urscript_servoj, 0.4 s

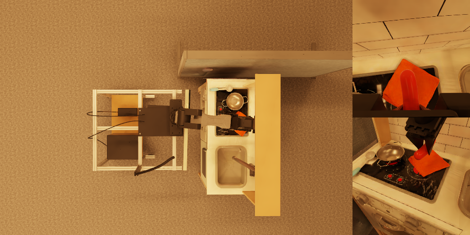R joints -5 91 59 -28 2 1, 342 -35 69, 48 -8 -88, -11 -99 2, 26. Camera -57 16 2009, 3 -1 -100, 100 0 3
servoj([-0.0869, 1.5963, 1.0217, -0.4941, 0.0335, 0.0122])
rq_move(167)

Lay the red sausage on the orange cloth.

servoj([-0.0976, 1.6705, 1.0478, -0.5059, 0.0557, 0.0226])
rq_move(179)
